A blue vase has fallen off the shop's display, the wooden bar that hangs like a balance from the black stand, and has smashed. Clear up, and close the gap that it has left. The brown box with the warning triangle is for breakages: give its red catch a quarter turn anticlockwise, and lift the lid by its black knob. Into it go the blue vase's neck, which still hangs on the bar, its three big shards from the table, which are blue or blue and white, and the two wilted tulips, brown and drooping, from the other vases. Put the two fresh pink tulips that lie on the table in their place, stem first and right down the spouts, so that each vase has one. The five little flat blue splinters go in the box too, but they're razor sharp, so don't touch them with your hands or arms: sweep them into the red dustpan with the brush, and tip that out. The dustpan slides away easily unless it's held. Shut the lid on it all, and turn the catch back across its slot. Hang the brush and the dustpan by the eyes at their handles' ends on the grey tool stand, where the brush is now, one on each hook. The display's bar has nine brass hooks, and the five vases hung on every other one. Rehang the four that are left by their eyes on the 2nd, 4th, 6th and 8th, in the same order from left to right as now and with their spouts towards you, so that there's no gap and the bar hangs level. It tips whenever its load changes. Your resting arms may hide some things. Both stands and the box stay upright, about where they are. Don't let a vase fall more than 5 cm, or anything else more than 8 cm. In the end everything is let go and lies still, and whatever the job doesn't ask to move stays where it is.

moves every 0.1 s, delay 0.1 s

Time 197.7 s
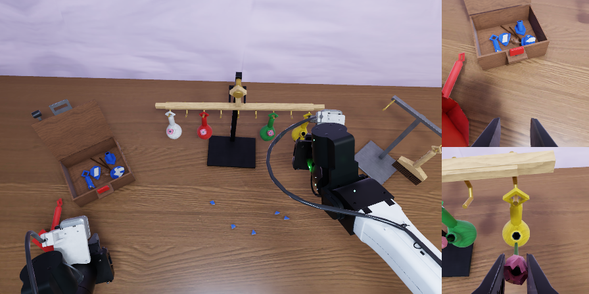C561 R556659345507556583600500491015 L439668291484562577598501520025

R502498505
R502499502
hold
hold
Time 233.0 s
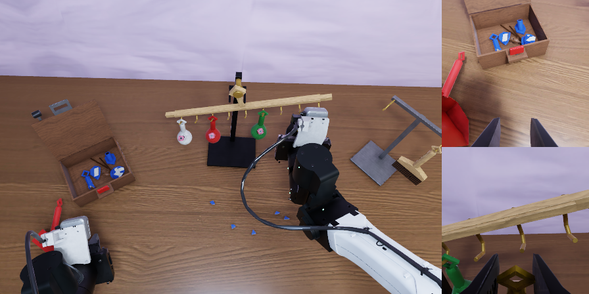C561 R548648351510514598600497490024 L439668290484562576598501520025

R503498515502501502500
R501497512
R499496509503499502500
R500495509503499502500
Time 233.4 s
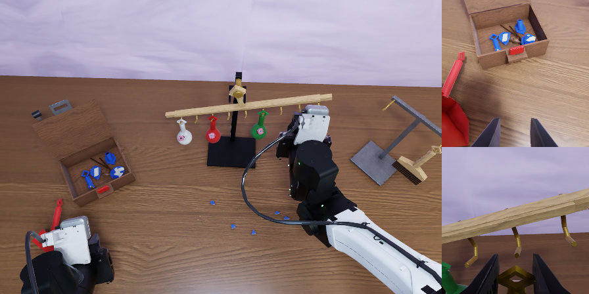C561 R549649353511514598599497489024 L439668290484562576598501520025

R500496509
R500498508
R500499507
R499498504
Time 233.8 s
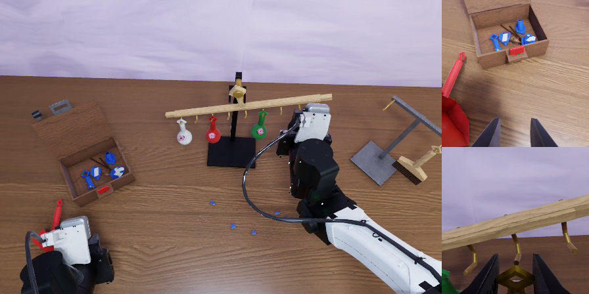C561 R549649354510513599599498490024 L439668290484562576598501520025

R499497502
R500498501
hold
hold
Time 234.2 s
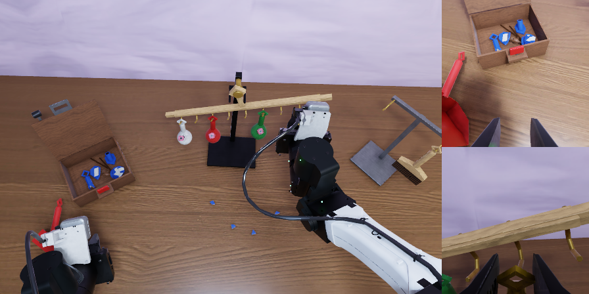C561 R549648355510512599600499490024 L439668290484562576598501520025

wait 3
R500501501
R500502502499501499500
R501503503
R502504504
R503505505
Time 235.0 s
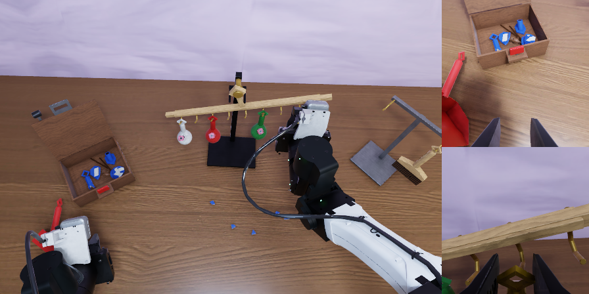C561 R549648356510512599600499490024 L439668290484562576598501520025

R503504506498502499500
R502503506
R501502506
R502506505
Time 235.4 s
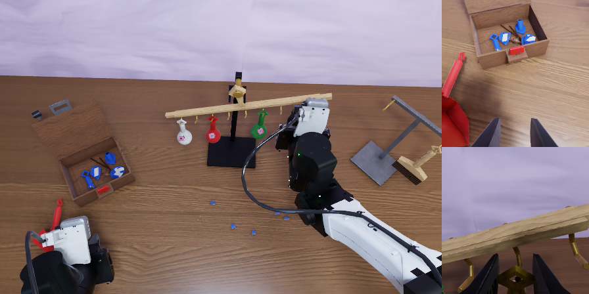C561 R550649358511513599599499489024 L439668290484562576598501520025

R502506505
R502507505498501499500
R502506506
R501507506
